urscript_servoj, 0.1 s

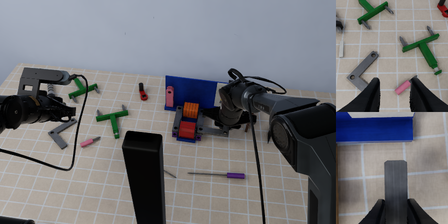R joints 25 119 -79 -14 37 38, 428 -131 50, 35 -1 -94, -4 -100 0, 20. L joints 3 57 -37 -4 28 3, 288 293 210, 72 1 -69, 1 -100 0, 25. Camera -191 -49 766, 67 10 -74, 15 -99 0
servoj([0.4381, 2.0770, -1.3756, -0.2507, 0.6411, 0.6703]) # right
rq_move(204) # right
servoj([0.0483, 0.9970, -0.6450, -0.0745, 0.4917, 0.0489]) # left
rq_move(192) # left

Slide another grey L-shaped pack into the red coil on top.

servoj([0.4470, 2.0991, -1.4048, -0.2347, 0.6481, 0.6618]) # right
rq_move(237) # right
rq_move(190) # left
